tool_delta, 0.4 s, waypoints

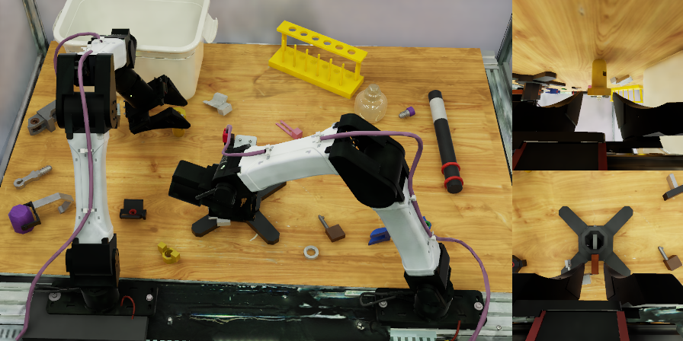R -40 1135 863, 9 70 71, 99 0 -12, 36. L -170 1132 1119, 49 87 6, -15 1 99, 62. Camera 1199, 0 77 64, 100 0 0

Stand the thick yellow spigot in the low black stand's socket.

R499502506498500498499 L500500500500500500499
